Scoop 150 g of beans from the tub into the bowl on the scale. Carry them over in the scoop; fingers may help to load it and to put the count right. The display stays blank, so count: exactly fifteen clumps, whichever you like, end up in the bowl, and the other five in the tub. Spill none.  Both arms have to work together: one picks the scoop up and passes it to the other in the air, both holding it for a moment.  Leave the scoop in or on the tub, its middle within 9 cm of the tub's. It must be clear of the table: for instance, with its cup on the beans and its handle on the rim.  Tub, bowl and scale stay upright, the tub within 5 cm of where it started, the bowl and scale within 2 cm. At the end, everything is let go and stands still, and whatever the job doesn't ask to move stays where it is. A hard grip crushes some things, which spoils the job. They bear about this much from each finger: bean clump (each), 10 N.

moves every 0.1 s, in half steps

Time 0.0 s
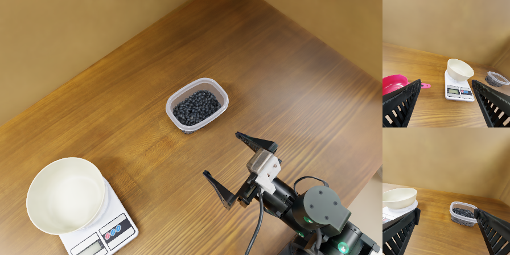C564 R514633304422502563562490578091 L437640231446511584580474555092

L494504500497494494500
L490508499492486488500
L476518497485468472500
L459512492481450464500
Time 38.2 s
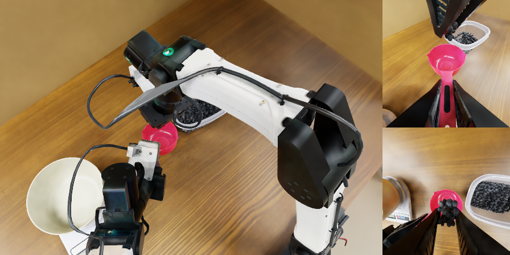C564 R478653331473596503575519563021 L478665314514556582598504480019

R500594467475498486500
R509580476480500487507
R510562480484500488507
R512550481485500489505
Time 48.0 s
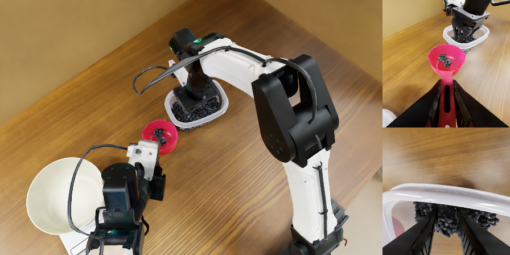C564 R498676354484599501584513552028 L478665314514556582598504480019

R497520489494516497500
R495520487494510497500
R495520487496506499500
R497520489496504499500
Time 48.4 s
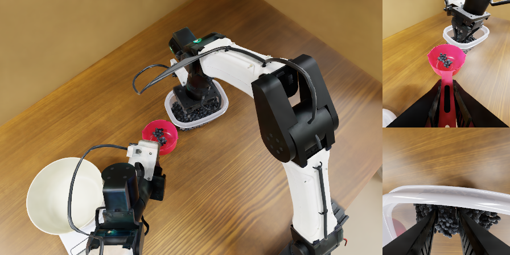C564 R497676354484599501586514548028 L478665314514556582598504480019

R497520489
R498518487
R498518487
R499518489
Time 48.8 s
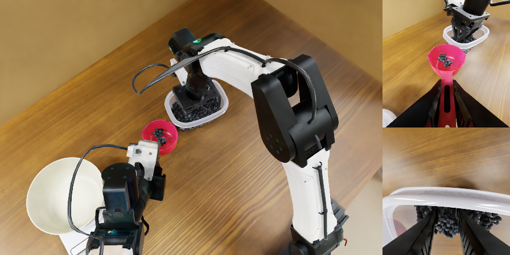C564 R497676354483599501587514548028 L478665314514556582598504480019

R499518489
R499518489
R499518489
R499518489494500497491
R499518489494500497491
R501518490496500496495
R505518491
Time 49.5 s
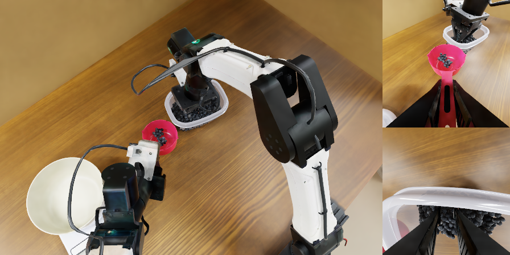C564 R496676353483598501587515548020 L478665314514556582598504480019

R505520491
R505520491
R503494497501500499500
R500472503507500504500
R497434503515500508500
R494398503522500509500
R502376480521496503500
R510360460522494496500
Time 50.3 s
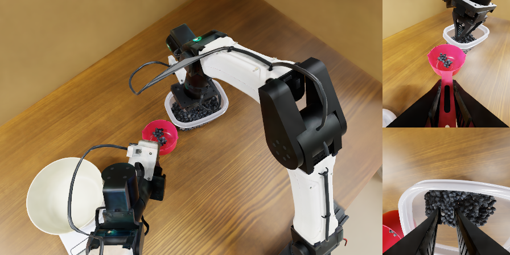C564 R496669351483598504586513549019 L478665314514556582598504480019

R515388454517494491500
R518424462512496490500
R518454481508500494500
R515464492508502497500
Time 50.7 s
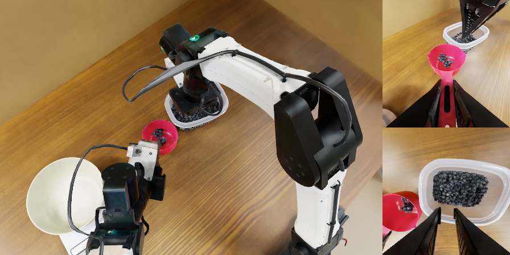C564 R498662345489599505585507552019 L478665314514556582598504480019

R508458500510502501500
R506458500509502502500
R504458498509502502500
R503458500510500504500
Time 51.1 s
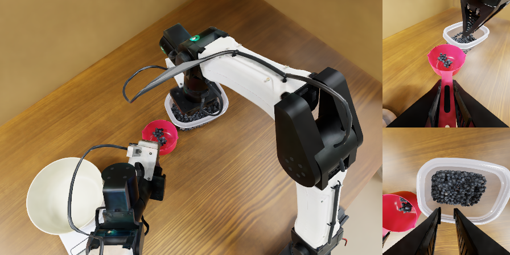C564 R498662345490599506585505552019 L478665314514556582598504480019

R501460501509500505500
R501470501507500504500
R501488499
R501500499
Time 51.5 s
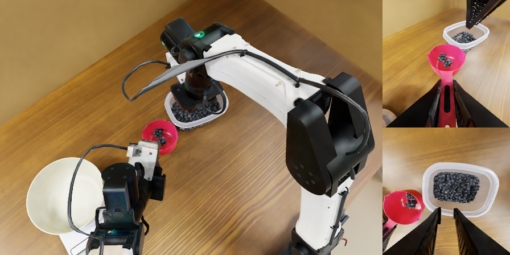C564 R499657345488599510585505552019 L478665314514556582598504480019

hold
hold
hold
R505500507499502501509
R509500514499506501509
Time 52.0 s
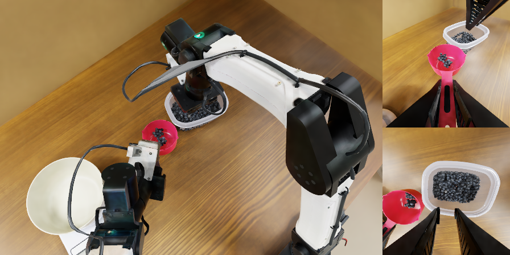C564 R499657344488599509585505552023 L478665314514556582598504480019

R523500529500514503505
R532498542500520503500
R535500545500520503500
R526498543500518503500
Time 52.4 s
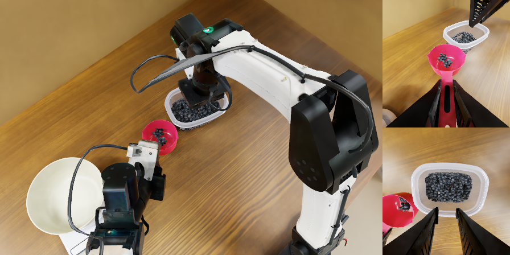C564 R503657348489599510589505545028 L478665314514556582598504480019

R510498531500510503500
R502498524500506503500
R500502521
R500502521
R500502521
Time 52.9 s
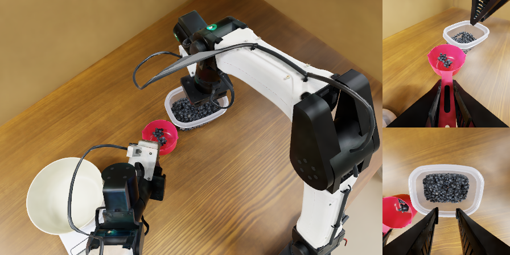C564 R504656349489599511590506543028 L478665314514556582598504480019

R500502521
R499506516
R499508507
R497504503
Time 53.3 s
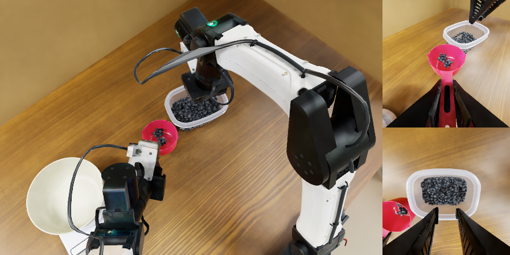C564 R504657351489599511591505542028 L478665314514556582598504480019

hold
hold
hold
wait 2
R501518525514496488500
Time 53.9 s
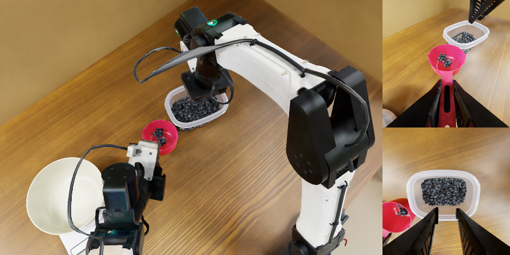C564 R504657352489599512591505542028 L478665314514556582598504480019

R502534554526492478500
R507556563528478466500
R514568553525464455500
R514568526512468460500
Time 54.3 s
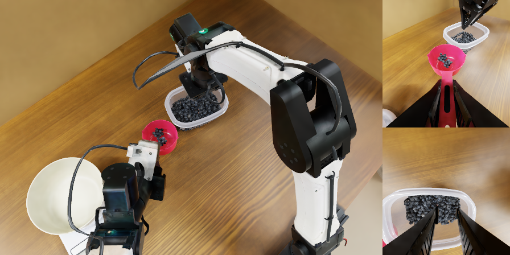C564 R505667361499598522587490548028 L478665314514556582598504480019

R513564504500476467500
R512558492495484476500
R509554490493488480500
R507542490495500487500
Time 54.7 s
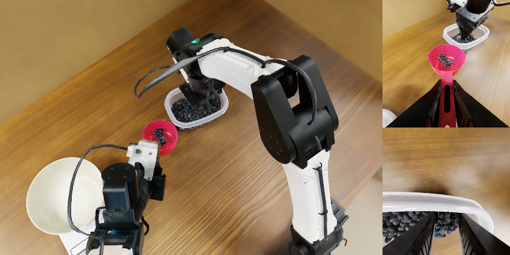C564 R507676361508598518583484553028 L478665314514556582598504480019

R504534490498512493500
R500524492503544503500
R498516493509572511500
R497508494507540504500
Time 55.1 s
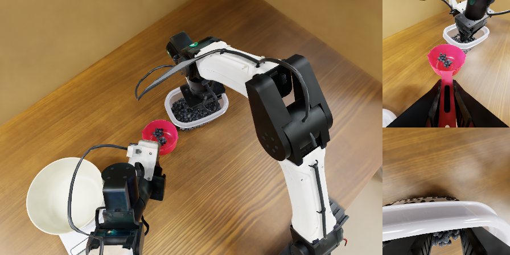C564 R507679361509598517592485535028 L478665314514556582598504480019

R496502496504496496500
R496502496501480493500
R496502496500480492500
R497502494501486493500
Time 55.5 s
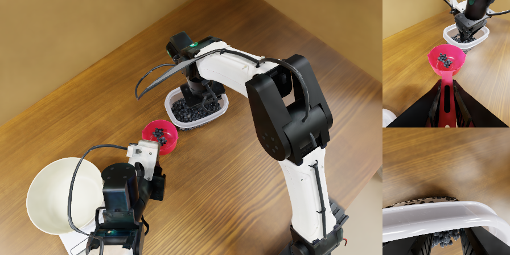C564 R507679361509598517592485536028 L478665314514556582598504480019

R496502496503490494500
R497502494503492494500
R497502494503492494500
R498502496503492494500
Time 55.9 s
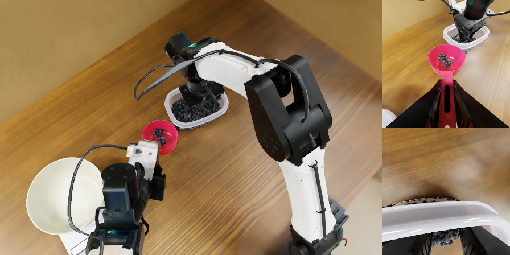C564 R506679361509598518591484539028 L478665314514556582598504480019

R501502496501496496500
R504504496
R505504494
R504504496
